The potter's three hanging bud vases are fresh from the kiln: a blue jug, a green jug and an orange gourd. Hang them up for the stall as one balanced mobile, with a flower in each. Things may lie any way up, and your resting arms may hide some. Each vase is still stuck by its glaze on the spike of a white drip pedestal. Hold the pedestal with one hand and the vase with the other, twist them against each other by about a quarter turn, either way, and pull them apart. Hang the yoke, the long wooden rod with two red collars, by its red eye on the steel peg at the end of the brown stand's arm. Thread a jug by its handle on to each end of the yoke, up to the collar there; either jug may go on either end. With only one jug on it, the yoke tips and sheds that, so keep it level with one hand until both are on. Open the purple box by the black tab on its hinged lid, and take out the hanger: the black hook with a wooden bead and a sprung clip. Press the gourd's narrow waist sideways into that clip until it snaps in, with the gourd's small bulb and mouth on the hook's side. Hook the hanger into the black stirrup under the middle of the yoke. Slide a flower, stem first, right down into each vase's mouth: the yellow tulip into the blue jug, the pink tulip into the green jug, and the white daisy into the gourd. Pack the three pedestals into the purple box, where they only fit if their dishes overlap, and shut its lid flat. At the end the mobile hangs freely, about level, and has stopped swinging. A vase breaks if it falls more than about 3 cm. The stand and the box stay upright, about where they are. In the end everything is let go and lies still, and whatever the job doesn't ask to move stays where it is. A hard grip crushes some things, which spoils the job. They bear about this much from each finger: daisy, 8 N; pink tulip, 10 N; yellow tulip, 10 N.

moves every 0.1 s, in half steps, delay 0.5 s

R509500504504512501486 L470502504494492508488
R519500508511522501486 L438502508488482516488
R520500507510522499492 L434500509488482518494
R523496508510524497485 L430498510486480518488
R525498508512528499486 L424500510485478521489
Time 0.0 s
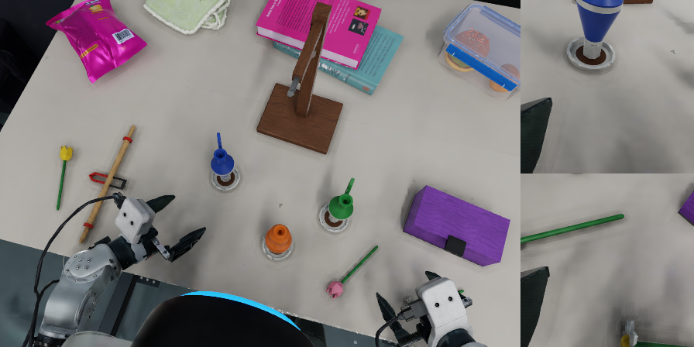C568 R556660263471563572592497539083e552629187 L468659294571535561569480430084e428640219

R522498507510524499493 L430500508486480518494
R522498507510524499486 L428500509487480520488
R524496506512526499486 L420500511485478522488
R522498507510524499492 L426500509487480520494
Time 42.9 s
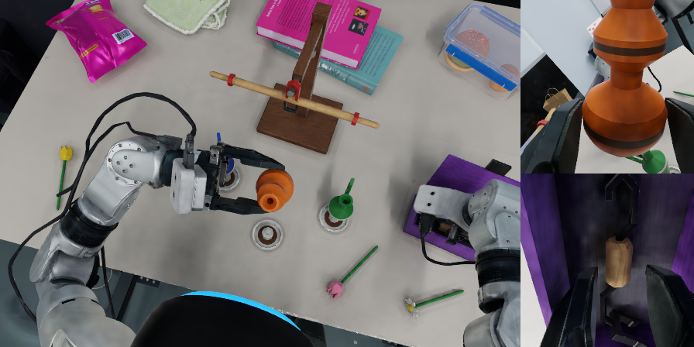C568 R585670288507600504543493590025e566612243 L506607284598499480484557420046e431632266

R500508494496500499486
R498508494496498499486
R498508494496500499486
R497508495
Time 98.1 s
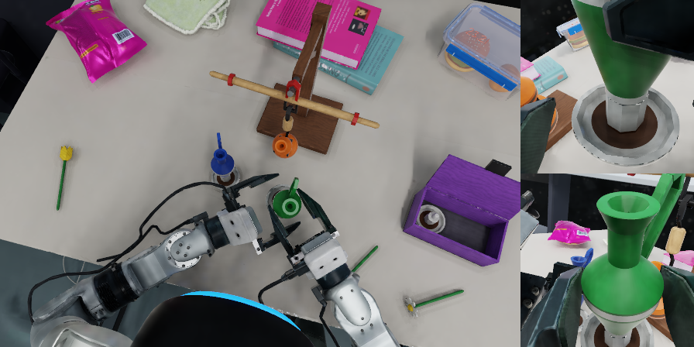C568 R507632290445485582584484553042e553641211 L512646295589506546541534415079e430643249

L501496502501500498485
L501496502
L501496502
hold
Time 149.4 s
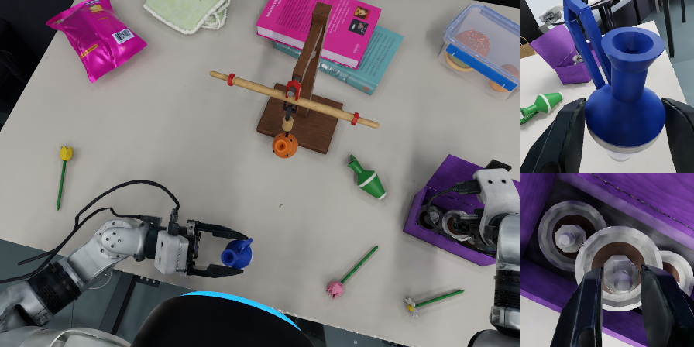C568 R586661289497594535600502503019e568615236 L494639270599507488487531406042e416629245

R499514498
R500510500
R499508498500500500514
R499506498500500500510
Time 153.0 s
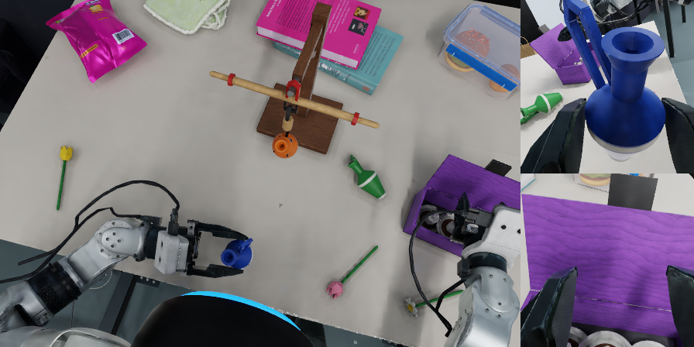C568 R590645295531525592595495470049e551643216 L494639270599507488487531406042e416629245

R496484507529504490500
R493490504513500495500
R491492504503496497500
R489492505
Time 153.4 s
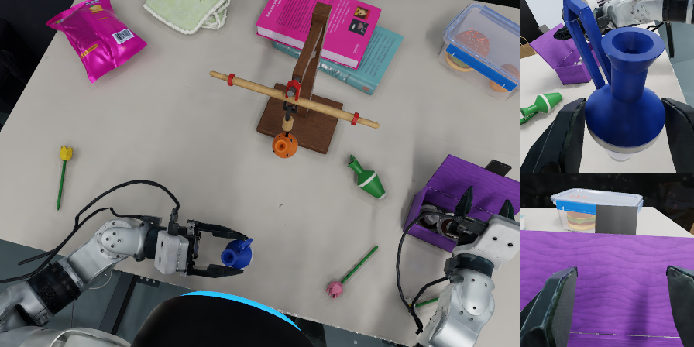C568 R591643296539498592592498461049e544647217 L494639270599507488487531406042e416629245

R487492505
R487492505
R489496505
R493498504
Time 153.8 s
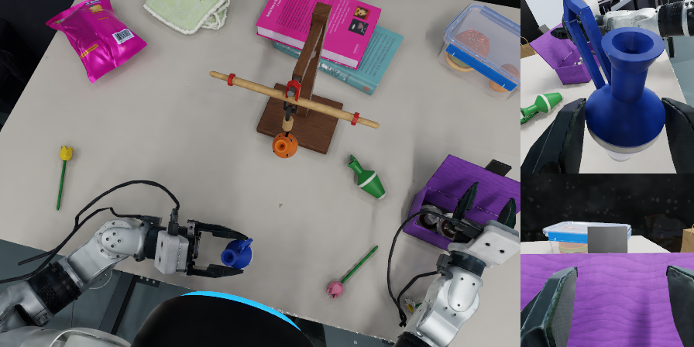C568 R592641297543483589590500456049e542649221 L494639270599507488487531406042e416629245

hold
hold
hold
hold
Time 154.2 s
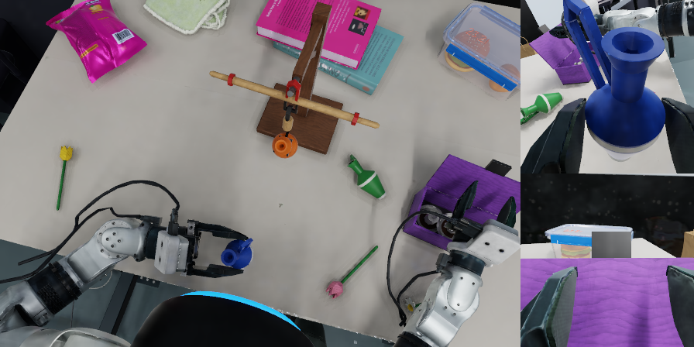C568 R591641297542482589590499457049e542649221 L494639270599507488487531406042e416629245

hold
R508496516
R514492529502498501500
R513496527
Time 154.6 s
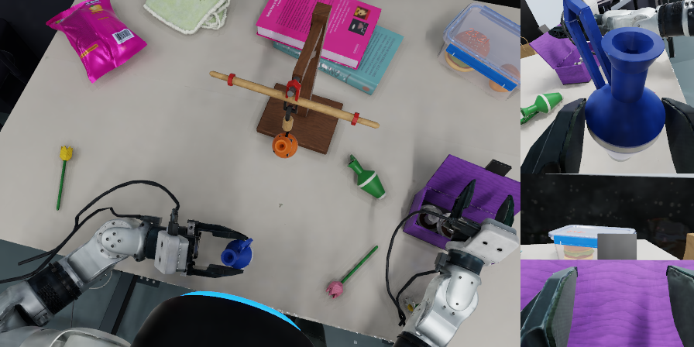C568 R591640297542482589591499458049e542648221 L494639270599507488487531406042e416629245

R512500522
R513496519
R514494521
R510496514
R507496513
R507494513
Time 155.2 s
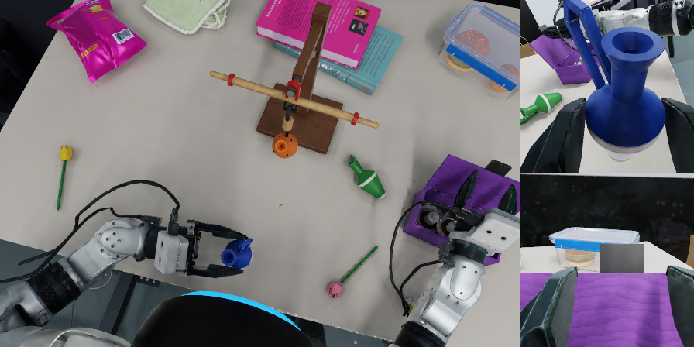C568 R592640302541482590591500459049e544647225 L494639270599507488487531406042e416629245

R508494516
R508494514
R505494511
R504498509
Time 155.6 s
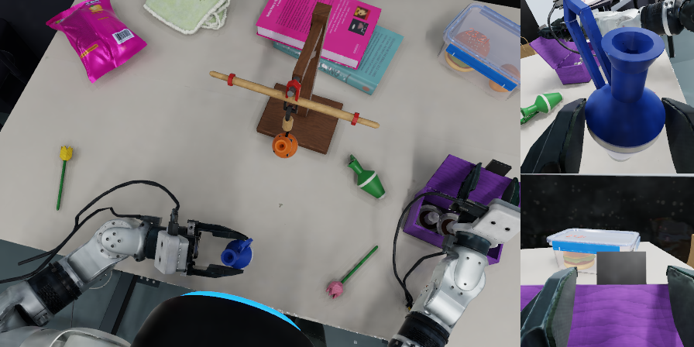C568 R594639304541482589591500458049e545646228 L494639270599507488487531406042e416629245

R504500507500500500477
R501500504500500500477
R502500501500502500488
hold
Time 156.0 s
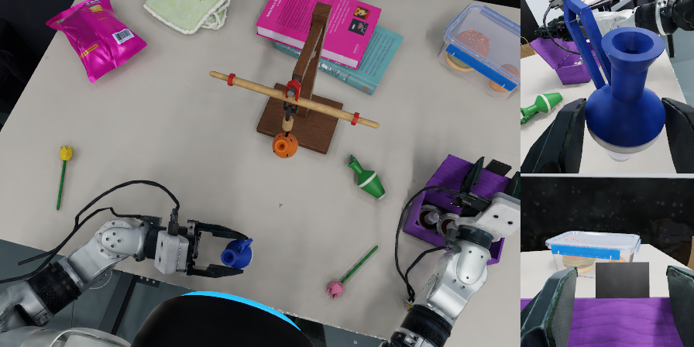C568 R595638307541482589591501458049e546645230 L494639270599507488487531406042e416629245

hold
R499502502
hold
hold
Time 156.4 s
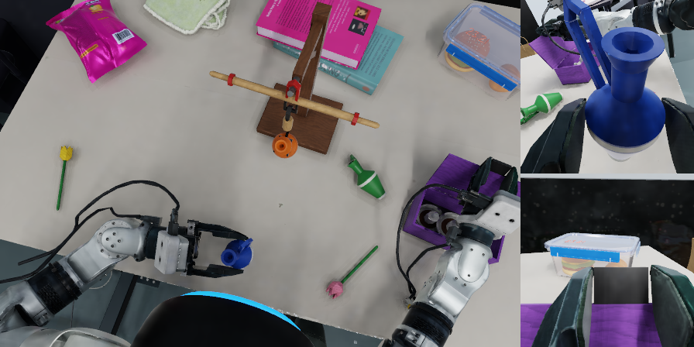C568 R596638307541481589591500458030e547645231 L494639270599507488487531406042e416629245

hold
hold
R488496478491500504500
R476490455484500508500
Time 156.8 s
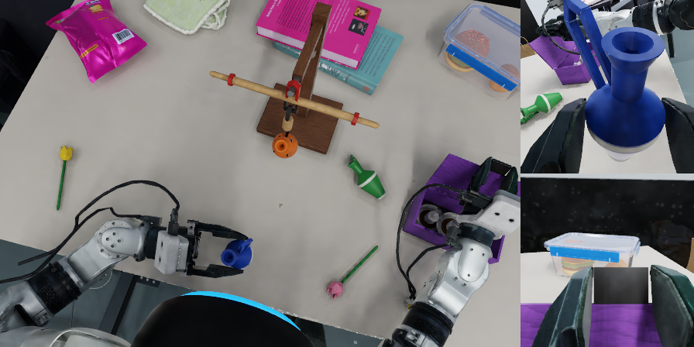C568 R596638307541481589591500458030e546645231 L494639270599507488487531406042e416629245

R465492439478498512500
R465498437477498514500
R467510436477498514500
R467518436476500512500
R469530438476500512500
R472538439477500514500
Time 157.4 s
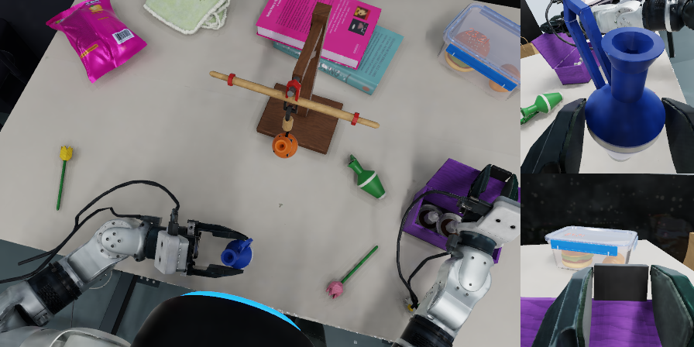C568 R593637302541487590591499458030e545646225 L494639270599507488487531406042e416629245

R476550446477500514500
R480554454476500512507
R487540468484500508500
R491540475486502508500
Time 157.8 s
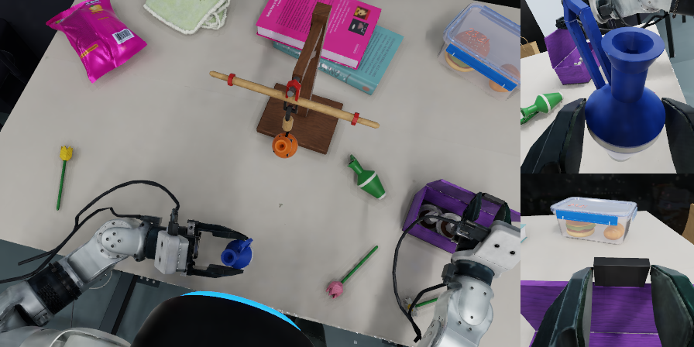C568 R588639291542503591591499458030e543648213 L494639270599507488487531406042e416629245

R494542479486502508500
R494546479486502508500
R497538482487500507500
R498534484489500505500
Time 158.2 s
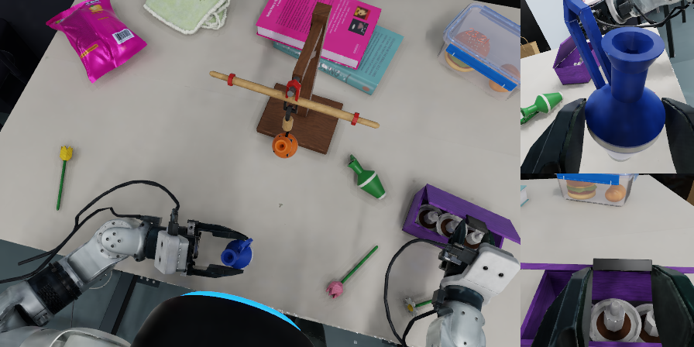C568 R583646283541517590591500459030e540647205 L494639270599507488487531406042e416629245

R500532485489502505500
R501530487490502503500
R501526487490502503500
R501526487493502504500
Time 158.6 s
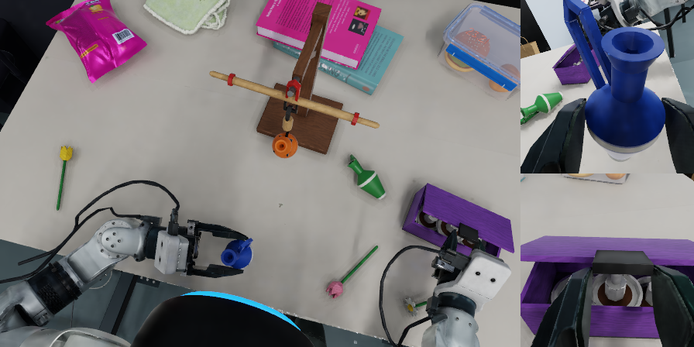C568 R582651281540524588591500459031e539647202 L494639270599507488487531406042e416629245

R501520487494502502500
R503516489494502502500
R503512489
R504510491496500501515
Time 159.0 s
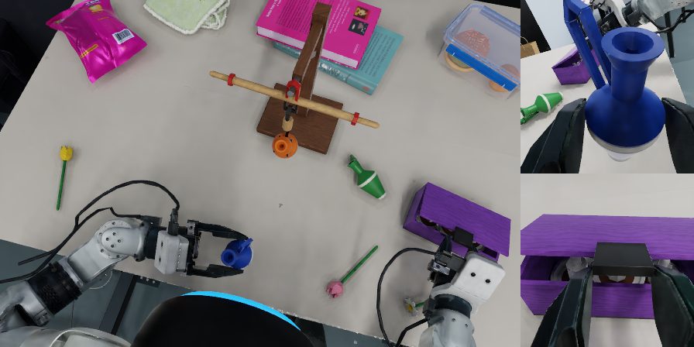C568 R582655280539529587591501459030e538647202 L494639270599507488487531406042e416629245

R504508491496500501515
R504504491498502501510
R504502491
R504500493
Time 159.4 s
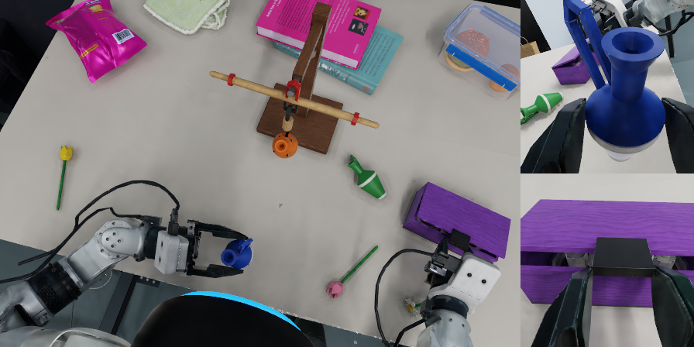C568 R581658279539531587591501458030e538647202 L494639270599507488487531406042e416629245

R504500493
R503498495
R503498495
R503498497
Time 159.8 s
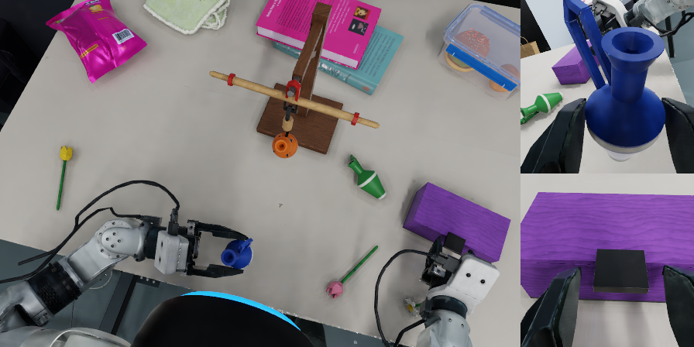C568 R581659279539533586591502458045e538647202 L494639270599507488487531406042e416629245

hold
hold
hold
hold
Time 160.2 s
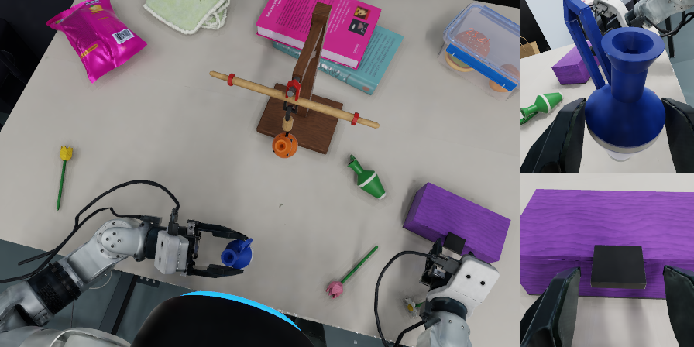C568 R581659278539533586591501458045e538647201 L494639270599507488487531406042e416629245

R491480482497498497506
R482460463495496495506
R484444477488486495500
R494442500482478494500
R503456518474472495500
R506472521470472496500
